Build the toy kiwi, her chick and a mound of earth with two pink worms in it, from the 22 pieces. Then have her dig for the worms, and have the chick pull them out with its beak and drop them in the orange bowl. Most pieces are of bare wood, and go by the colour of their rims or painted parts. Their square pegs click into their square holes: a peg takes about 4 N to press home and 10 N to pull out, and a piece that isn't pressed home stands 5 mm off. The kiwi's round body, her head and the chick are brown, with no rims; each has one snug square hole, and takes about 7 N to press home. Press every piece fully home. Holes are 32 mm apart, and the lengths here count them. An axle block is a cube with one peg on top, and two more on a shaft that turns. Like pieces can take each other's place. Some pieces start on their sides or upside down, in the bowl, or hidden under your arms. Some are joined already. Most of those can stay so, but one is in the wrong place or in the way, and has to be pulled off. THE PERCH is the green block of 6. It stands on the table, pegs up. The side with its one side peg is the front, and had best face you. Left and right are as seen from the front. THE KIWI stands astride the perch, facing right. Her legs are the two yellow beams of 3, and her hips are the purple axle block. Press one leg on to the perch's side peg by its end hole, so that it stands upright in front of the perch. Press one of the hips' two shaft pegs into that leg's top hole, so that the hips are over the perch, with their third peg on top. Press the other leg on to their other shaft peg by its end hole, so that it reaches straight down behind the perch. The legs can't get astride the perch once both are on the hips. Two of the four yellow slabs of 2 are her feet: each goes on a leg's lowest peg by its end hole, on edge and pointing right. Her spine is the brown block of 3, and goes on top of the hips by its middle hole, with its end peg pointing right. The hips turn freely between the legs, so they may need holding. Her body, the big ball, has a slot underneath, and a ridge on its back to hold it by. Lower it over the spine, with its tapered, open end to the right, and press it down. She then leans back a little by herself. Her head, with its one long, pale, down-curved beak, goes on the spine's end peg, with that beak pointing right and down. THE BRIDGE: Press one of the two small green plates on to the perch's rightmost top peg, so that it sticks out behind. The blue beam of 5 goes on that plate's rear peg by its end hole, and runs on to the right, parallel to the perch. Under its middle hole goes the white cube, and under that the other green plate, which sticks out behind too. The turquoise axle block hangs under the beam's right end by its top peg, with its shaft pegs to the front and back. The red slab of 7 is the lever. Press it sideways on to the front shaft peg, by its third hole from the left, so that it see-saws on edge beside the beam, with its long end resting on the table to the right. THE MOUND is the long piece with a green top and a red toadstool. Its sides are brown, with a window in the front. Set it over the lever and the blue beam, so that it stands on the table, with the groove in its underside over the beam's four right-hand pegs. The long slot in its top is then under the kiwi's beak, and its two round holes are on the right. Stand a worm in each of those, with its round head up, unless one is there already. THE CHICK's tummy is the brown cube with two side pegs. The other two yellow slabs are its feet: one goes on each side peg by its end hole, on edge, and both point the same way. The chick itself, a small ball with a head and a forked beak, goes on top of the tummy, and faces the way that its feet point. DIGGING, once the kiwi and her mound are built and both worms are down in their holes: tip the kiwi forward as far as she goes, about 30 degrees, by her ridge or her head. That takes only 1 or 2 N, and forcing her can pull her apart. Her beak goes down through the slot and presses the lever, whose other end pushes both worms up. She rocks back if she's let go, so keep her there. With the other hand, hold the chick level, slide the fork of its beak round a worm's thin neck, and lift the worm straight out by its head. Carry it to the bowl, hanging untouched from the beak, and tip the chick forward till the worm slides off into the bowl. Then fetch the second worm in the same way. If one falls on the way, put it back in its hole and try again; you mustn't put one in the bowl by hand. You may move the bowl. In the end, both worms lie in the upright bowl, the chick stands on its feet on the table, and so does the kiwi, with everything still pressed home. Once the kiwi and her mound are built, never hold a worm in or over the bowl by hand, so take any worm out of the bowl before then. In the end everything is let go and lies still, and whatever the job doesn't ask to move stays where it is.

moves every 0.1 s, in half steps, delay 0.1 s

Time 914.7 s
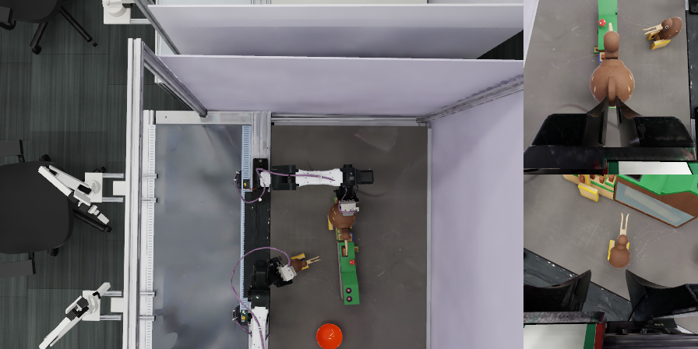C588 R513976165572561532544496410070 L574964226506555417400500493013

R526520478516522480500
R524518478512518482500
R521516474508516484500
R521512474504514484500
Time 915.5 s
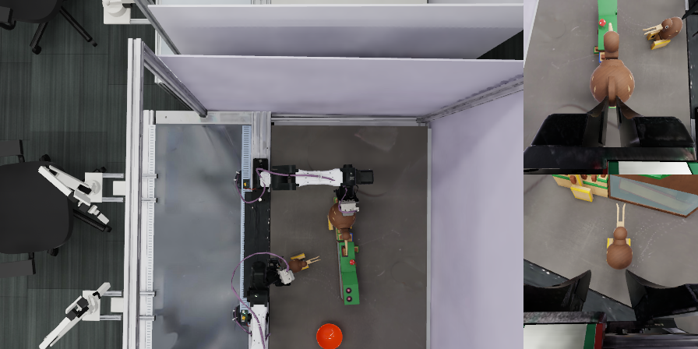C588 R514984165577554534537504407070 L574964226506555417400500493013

R519512466498512486500
R519504470498512486500
R519498472496512486500
R519494472496512486500
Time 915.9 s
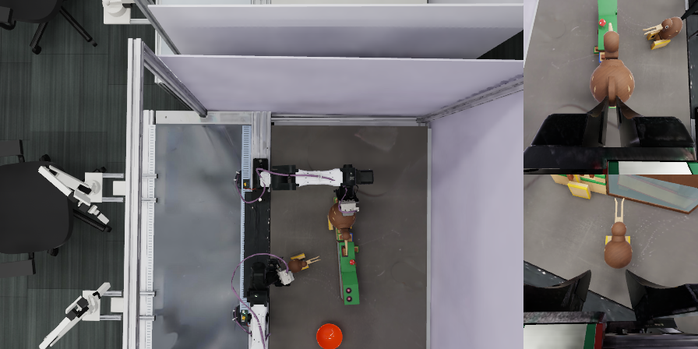C588 R514987164577554534537505407070 L574964226506555417400500493013

R519496472494512486500
R519496470494512488500
R519496470494510488500
R519496470492510488500
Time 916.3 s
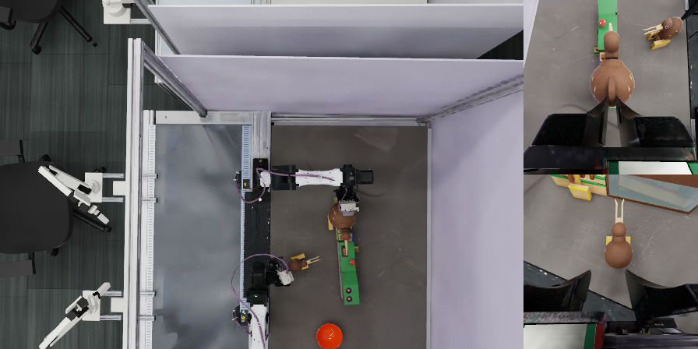C588 R514987164578553534537506407070 L574964226506555417400500493013

R519496470492510488500
R519498470492510488500
R519498470492510488500
R519496470492510488500
R519498470492510488500
R519498470492510488500
R519498470492510488500
R519498470492510488500
R519498470492510488500
R519498470492510488500
R515498474492508490500
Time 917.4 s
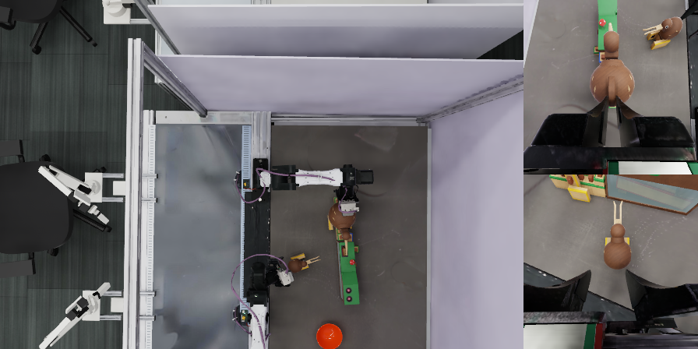C588 R514986163579552533535505407070 L574964226506555417400500493013

R512498480494506494500
R508498486496504496500
R506498486
R506498488
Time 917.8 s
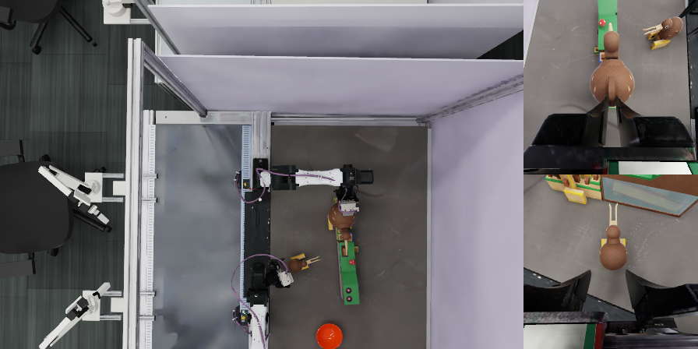C588 R515986162581550531534502406070 L574964226506555417400500493013

R506500488
R506500488
R506500488
R508500486
R512502486494502496500
R512502486494502496500
R512500488496502496500
R510498492
R510498494
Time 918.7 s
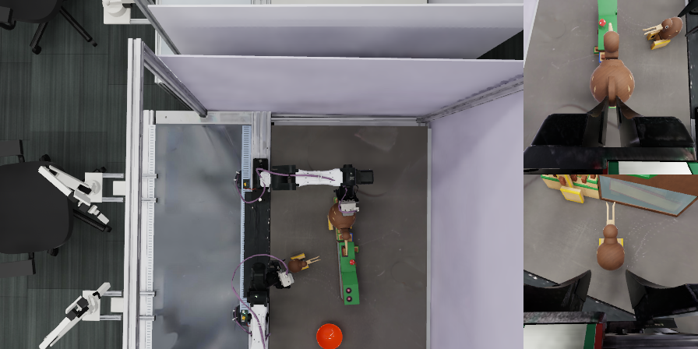C588 R516987161581551530534501406070 L574964226506555417400500493013

R514498498
R518502500
R522504502
R520506504
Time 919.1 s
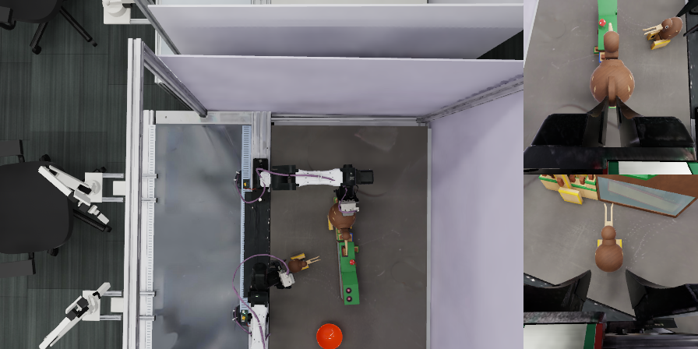C588 R517987161582550529533501405070 L574964226506555417400500493013

R518508506
R516512508
R514514510496496502500
R514516512496496502500
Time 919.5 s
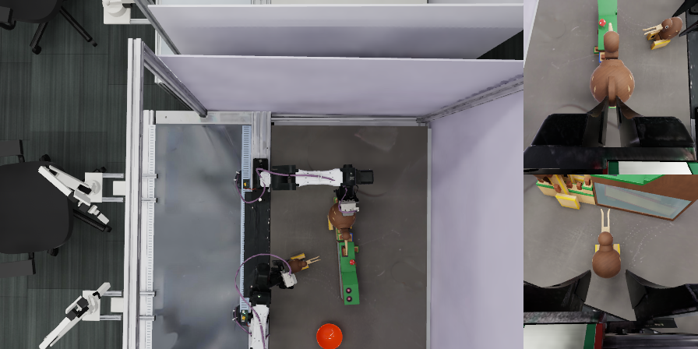C588 R521988160583548527531501405070 L574964226506555417400500493013

R512514514496494502500
R512514512498494504500
R512514512498494504500
R512514512500494504500
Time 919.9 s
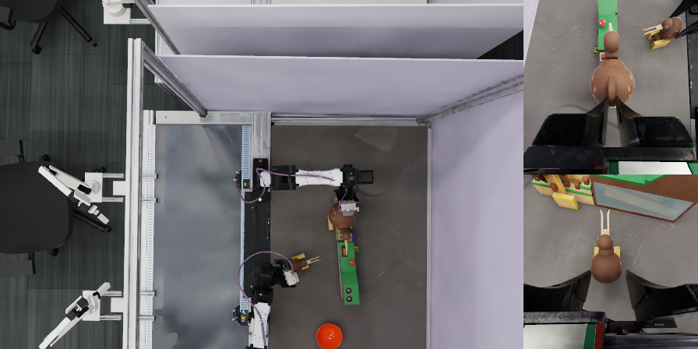C588 R523989161583548527530500405070 L574964226506555417400500493013

R512514512498494502500
R508512510498494502500
R504506510500494502500
R500504510500494504500
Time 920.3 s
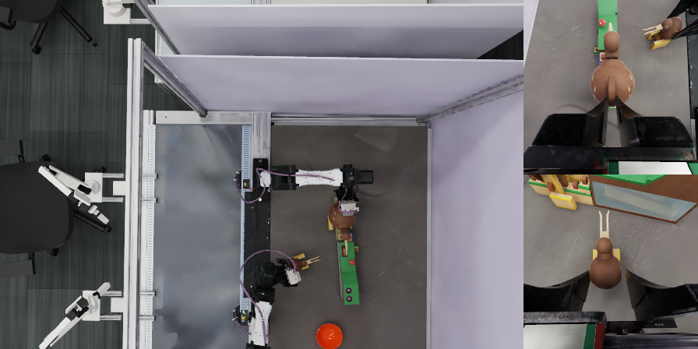C588 R525991162583548527531499405070 L574964226506555417400500493013

R500504506500494504500
R500506506
R500504504
R498504506
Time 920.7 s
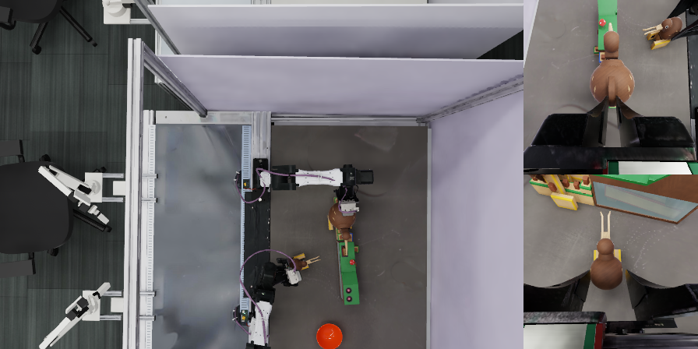C588 R525991162583548527531500405070 L574964226506555417400500493013

R498504504
R498504504
R498504504
R498504504
R498504504
R500504504
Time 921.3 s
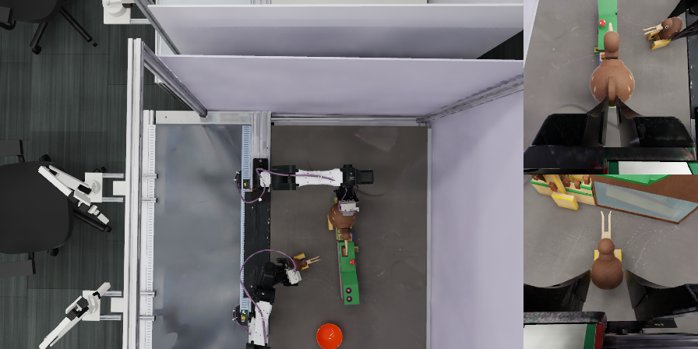C588 R525991162583549528532500405070 L574964226506555417400500493013

hold
hold
hold
R500502500498500500460
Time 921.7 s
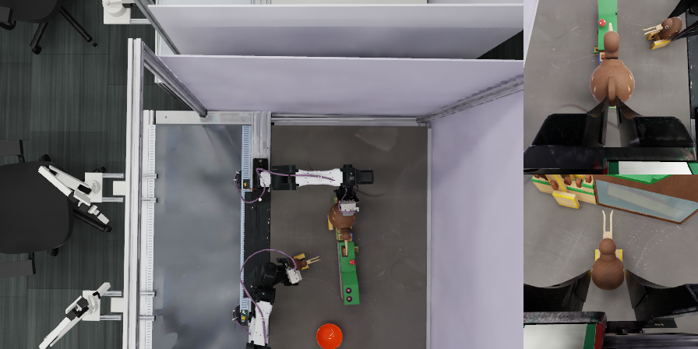C588 R525991163582550529533500406070 L574964226506555417400500493013

R500502498498500500460
R500502498500500500460
R500502500500500500460
R500502498500500500460
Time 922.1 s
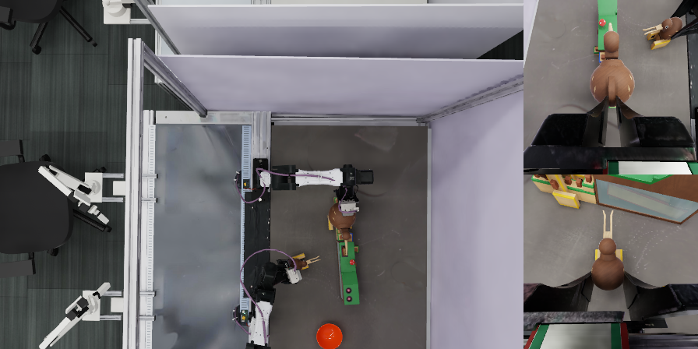C588 R525991163582550529533500406054 L574964226506555417400500493013

R500502498500502500460
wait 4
R500496498 L500498500506500500490
R500488498 L500498498508500500490
R504476494 L500496494514500500490
R508462490498504500490 L500494488520500502490
R523448474500510500490 L502492484526500502490
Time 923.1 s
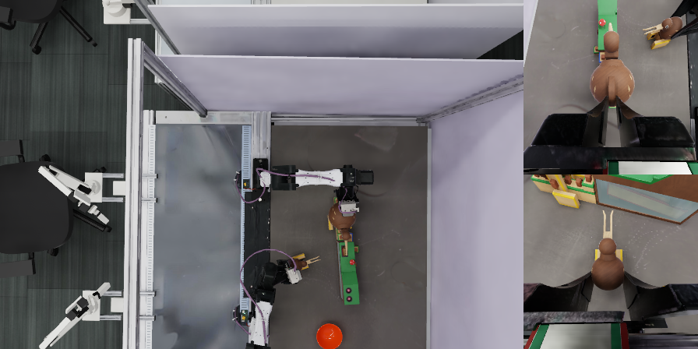C588 R525991162582550528533499406054 L574964226505556417400500494013

R539434463502514500490 L502490484530498501490
R551432449506520498490 L500492486530498501490
R553440439504520498490 L500494488528498501490
R547452441502516500490 L500494490524498502490
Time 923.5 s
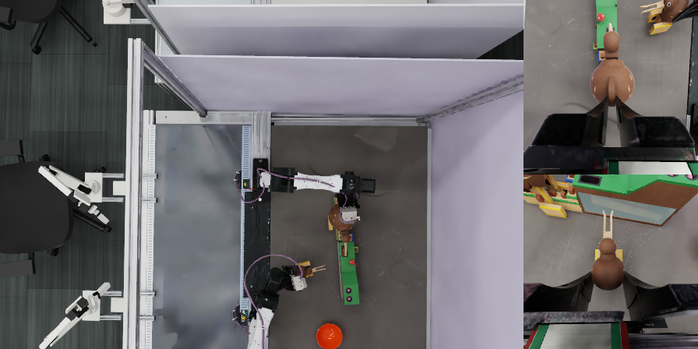C588 R531986154584550520524500403054 L574963223504565424400501495013

R545460439500516500490 L500496490524498502490
R543464437500514498490 L500496490524496502490
R535468449502512498490 L500496492522496502490
R537470457502508498490 L500496490524496502490
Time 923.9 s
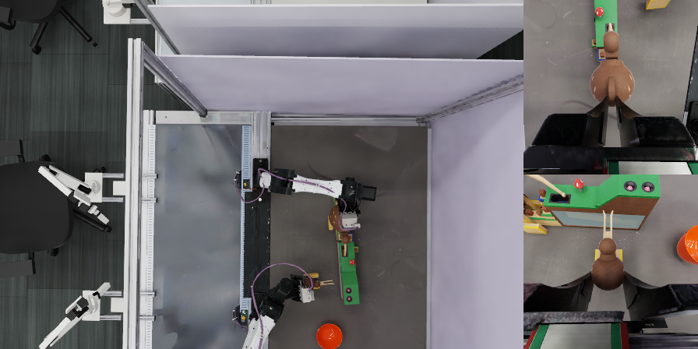C588 R538982143586550510511501401054 L574962221504572431400501495013

R535478467500504498490 L500498490524496504490
R530482479 L500498492520496504490
R528480495 L500498490522496504490
R530476509504494494490 L500498490524496504490
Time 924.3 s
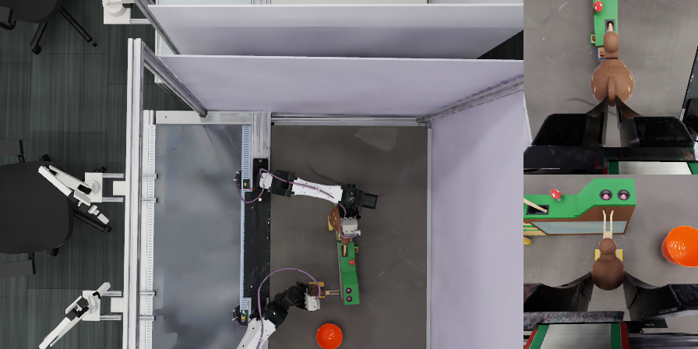C588 R543981135586552503504499400054 L574961218504578438400501495013

R528476513506496494490 L500498486528496503490
R526476515506496492490 L500500486528496503490
R520472518508494492490 L500500486528494501490
R518468518510496490490 L500500488528494501490
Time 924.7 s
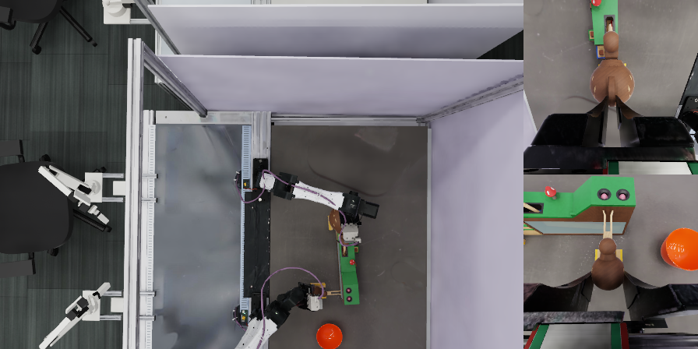C588 R545982135585553503505497400054 L575961216503585447400501496013

R516468516508496490490 L500502492522494502490
R514470516508498492490 L500502492522496502490
R512470516508498492490 L500502492522496504490
R512470516508498492490 L500502492520496502490
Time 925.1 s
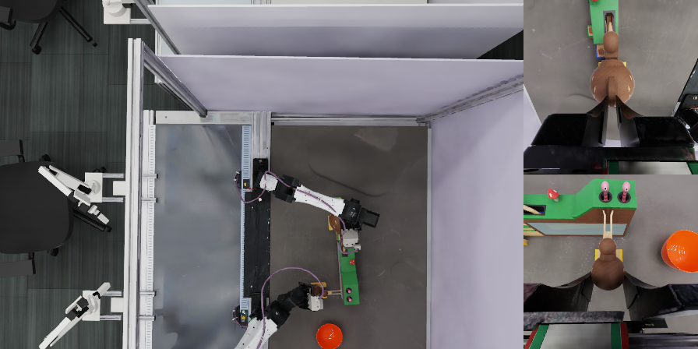C588 R545982135585552503506497400054 L575961213503589455400501496013

R512470516508498492490 L500502494518494502490
R512470516508498492490 L500502500512494502490
R512470516508498492490 L500502500510496502490
R512470516508498492490 L500502502508496500490
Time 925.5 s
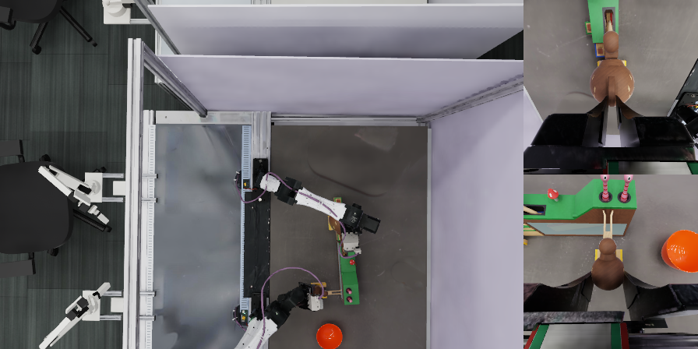C588 R545982135585552503506497400054 L575961212502592461400500495013

R512472516508498492490 L500502502508496500490
R512472514508498492490 L500502500506496500490
R510476512506498494490 L500502500506496500490
R508480508504498496490 L500502500506496500490
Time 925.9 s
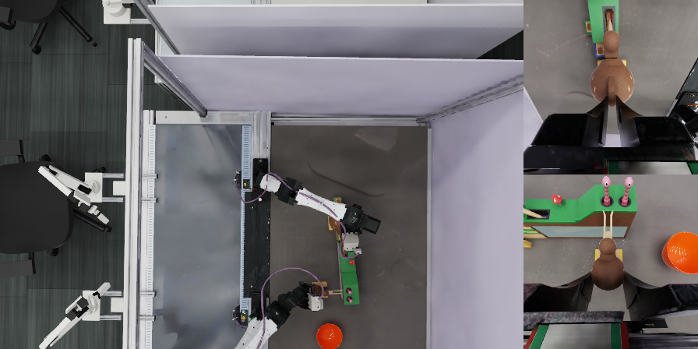C588 R546981136586551504506499400054 L575961212502592461400500495013

R506482508504498496490 L500502500506496500490
R506482508504498496490 L500502500506496500490
R506484506 L500502500506496500490
R506484506 L500502500506496500490
R506484506 L500502500506496500490
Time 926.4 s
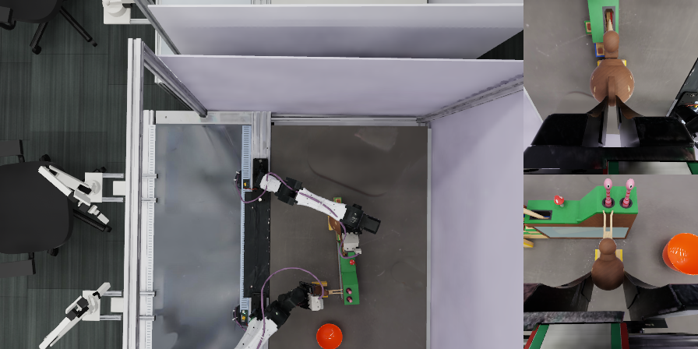C588 R546980136586551505506499400054 L575961212502592461400500495013

R506484506 L500502500506496500490
R506484506 L500502500506496500490
R506484504 L500502500506496500490
R506486504 L500502500506496500490
R504486504 L500502500506496500490
R504486504 L500502500506496500490
R504486504 L500502500506496500490
R504486504 L500502500506496500490
R504486504 L500502500506496500490
R504488502 L500502500506496500490
R502492502 L500502500506496500490
L500502500506496500490
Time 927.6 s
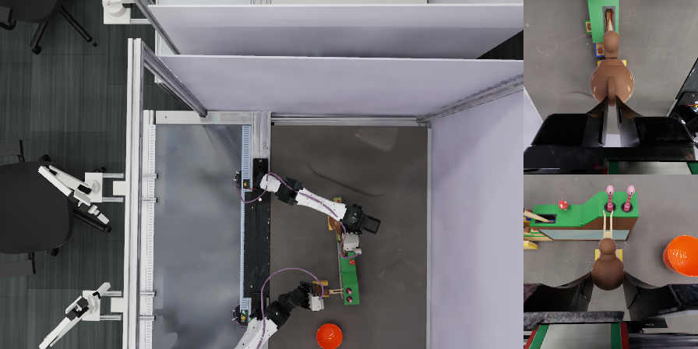C588 R547979137587550506507500400054 L575961212502592461400500495013

L500502500506496500490
L500502500506496500490
L500502500506496500490
R504500498 L500502500506496500490
R508498498 L500502500506496500490
R514498498502500498490 L500502502506496500490
R518498498 L500502502506496500490
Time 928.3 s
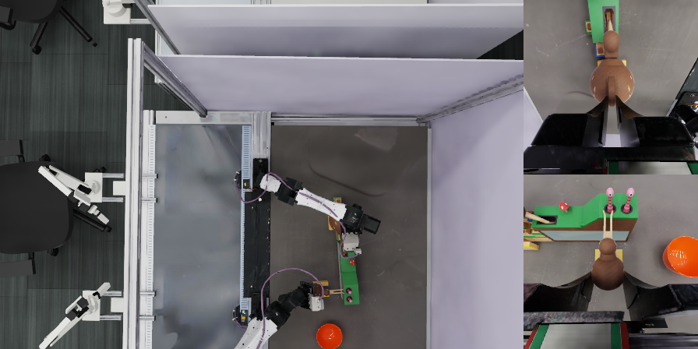C588 R547978137587549506507501400054 L575961212502592461400500495013

R518498498 L500502500506496500490
R516502500 L500502500506496500490
R516502502 L500502500506496500490
R512502502 L500502500506496500490
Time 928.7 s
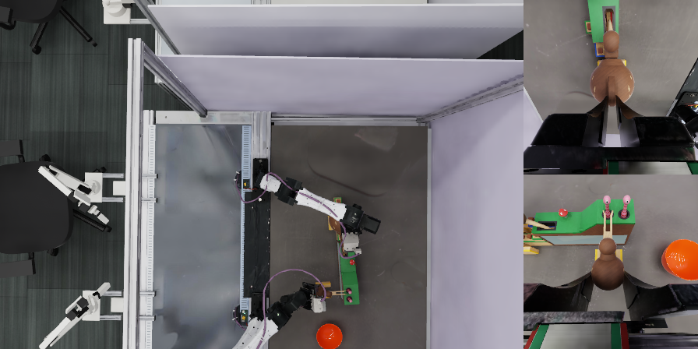C588 R550977136587548506506502400054 L575961212502592461400500495013

R508504502 L500502500506496500490
R504504502 L500502500506496500490
R502504502 L500502500506496500490
R502506500 L500502500506498500490
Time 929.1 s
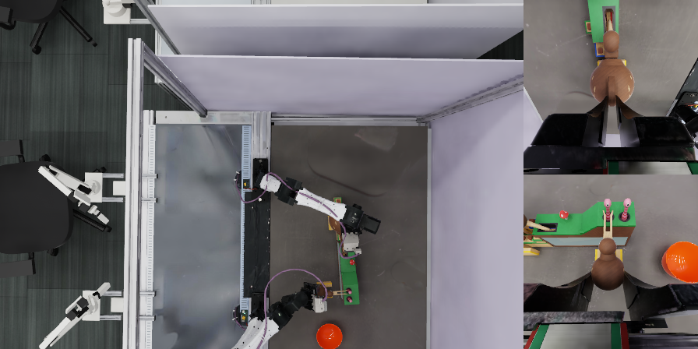C588 R551977136588548507507502400054 L575961212502592461400500495013

R502506500 L500502500506496500490
R502506500 L500502500506496500490
R502506500 L500502500506496500490
R502506500 L500502500506498500490
R502506500 L500502500506496500490
L500502500506496500490
L500502500506496500490
L500502500506498500490
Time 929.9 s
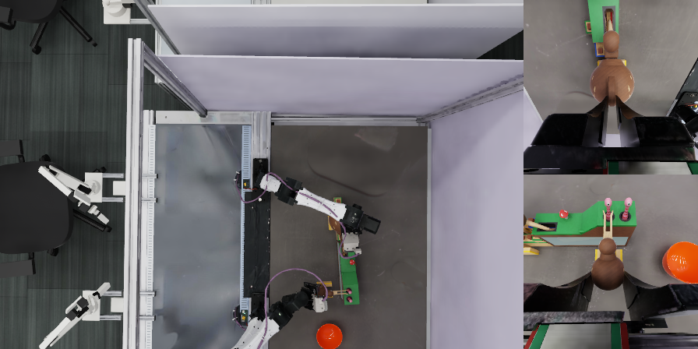C588 R551977136587548507507502400054 L575961212502592461400500495013

R500504500 L500502500506496500490
R500506498 L500502500506496500490
R500506498 L500502502506496500490
R498508498 L500502500506496500490
R498508498 L500502500506498500490
R498510498 L500502500506498500490
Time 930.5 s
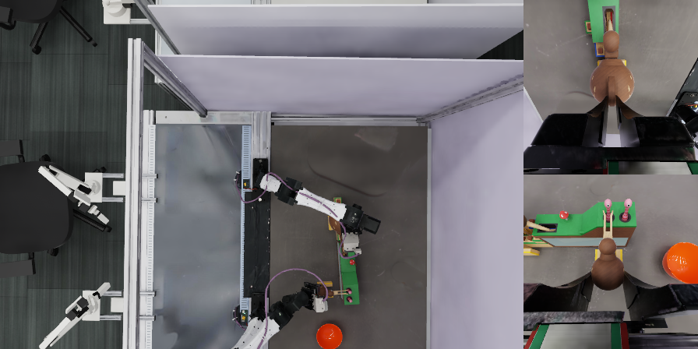C588 R551977137588548507507502400054 L575961212502592461400500495013

R496510498 L500502500506496500490
R496510498 L500502500506496500490
R496512498 L500502500506498500490
R496512498 L500502500506498500490
R496510498 L500502500506496500490
R496510496 L500502502506496500490
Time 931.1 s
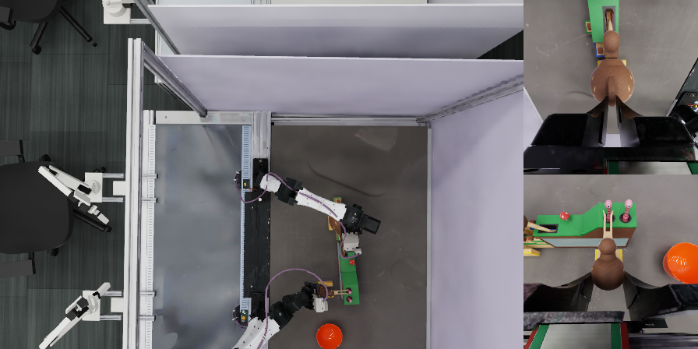C588 R552977137588548507507502400054 L575961212502592461400500495013

R496510496 L500502500506498500490
R494510496 L500502500506498500490
R496510498 L500502502506496500490
R496510496 L500502500506496500490
R494510498 L500502500506498500490
R494510498 L500502502506498500490
R496510498 L500502500506496500490
R496510496 L500502500506496500490
R496510496 L500502500506498500490
R494510496 L500502500506498500490
R494510498 L500502502506496500490
R494510498 L500502500506498500490
R494510496 L500502500506498500490
R494510496 L500502500506498500490
R496510496 L500502502506496500490
R494510496 L500502500506498500490
R494510498 L500502500506498500490
R494510498 L500502500506498500490
R494510496 L500502500506498500490
R494510496 L500502500506498500490
R494510496 L500502502506496500490
R494510496 L500502500506496500490
R494510496 L500502500506498500490
R494510498 L500502500506498500490
R496510496 L500502500506496500490
R496510496 L500502500506498500490
R496510496 L500502500506498500490
R496510498 L500502500506496500490
R496510498 L500502502506496500490
R496510498 L500502500506498500490
R496510498 L500502500506498500490
R496510498 L500502500506498500490
R496510498 L500502500506498500490
R496510496 L500502502506496500490
R496508496 L500502502506496500490
R498504498 L500502500506498500490
L500502500506498500490
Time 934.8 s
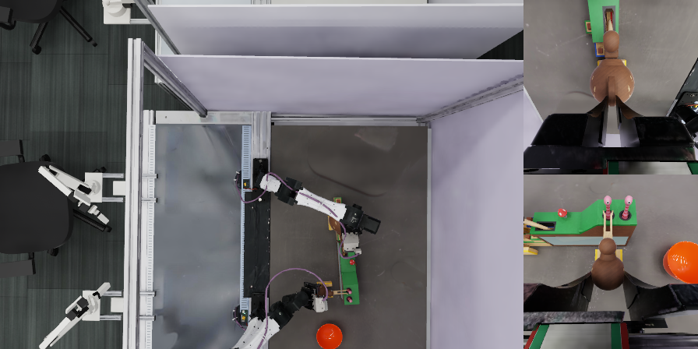C588 R551978136587548507507502400054 L575961212502592461400500495013

L500502500506498500490
R502502498 L500502500506498500490
R506502498500500502490 L500502500506498500490
R512502498 L500502500506498500490
R518504498 L500502500506496500490
R520500502 L500502500506498500490
R522494506 L500502500506498500490
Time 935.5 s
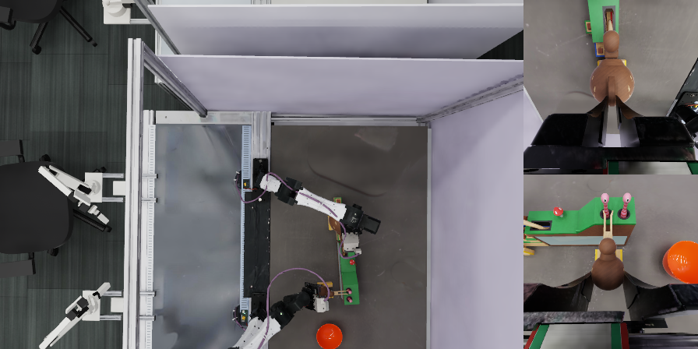C588 R552980135586550506506501400054 L575961212502592461400500495013

R524490508 L500502500506498500490
R526486506 L500502502506496500490
R524484504 L500502502506496500490
R526482504 L500502502506498500490
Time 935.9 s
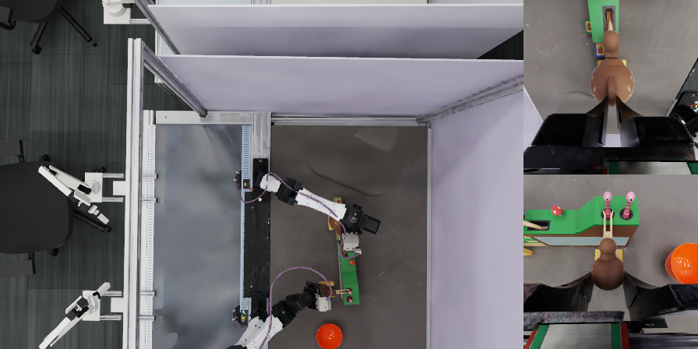C588 R554981136586551507508501400054 L575961212502592461400500495013

R528480503 L500502500506498500490
R530480503 L500502502506498500490
R526478504 L500502502506498500490
R500500500500500500490 L500502502506498500490
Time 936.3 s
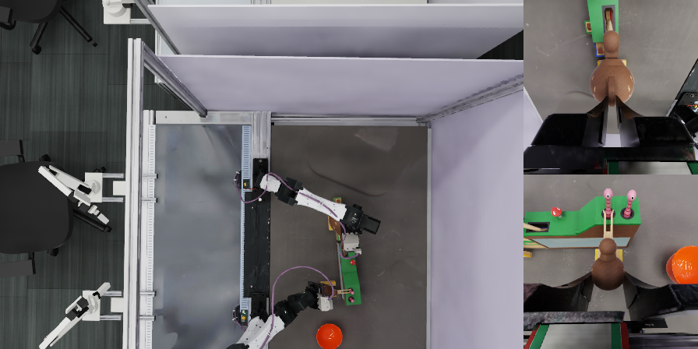C588 R556982136586551507508501400054 L575961212502592461400500495013

R500500500 L500502502506498500490
L500502502506498500490
L500502502506498500490
R494500500
R488500498
R478500498
R474500494
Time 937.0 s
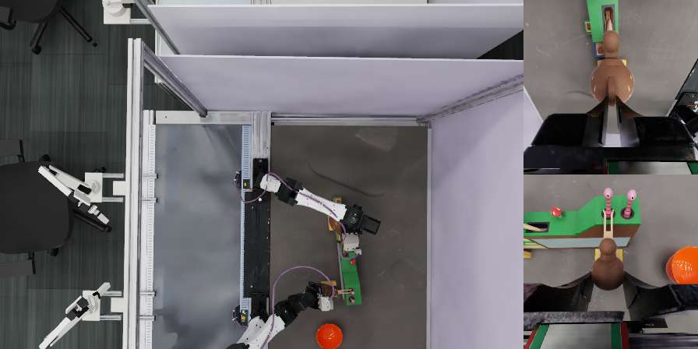C588 R556982136586551507508501400054 L575961212502592462400500495013

R472498495
R472496493
R472494491498504504490
R478492490498506504490
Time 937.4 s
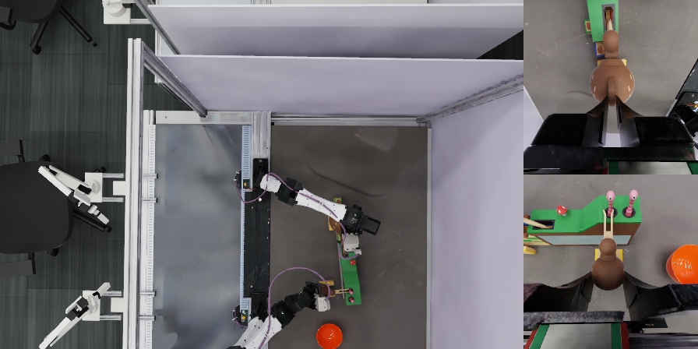C588 R553980137587549509510502400054 L575961212502593462400500495013

R484490490496506504490
R492492490498506504490
R496490494
R500484496
